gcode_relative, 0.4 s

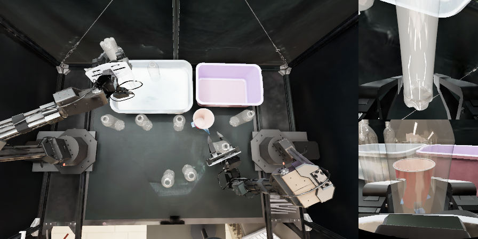R 61 -172 102, 92 39 -1, 39 -92 -1, 37. L 350 225 281, 88 3 -47, -16 96 -23, 50. Camera -2 0 857, 18 -3 -98, 0 -100 3

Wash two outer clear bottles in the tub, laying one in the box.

T1 G91 G1 X0.1 Y-0.2 Z-2.8 A-0.1 B0.1 C0.0 S66.9
T2 G91 G1 X0.0 Y0.0 Z0.0 A0.0 B0.0 C0.0 S25.1
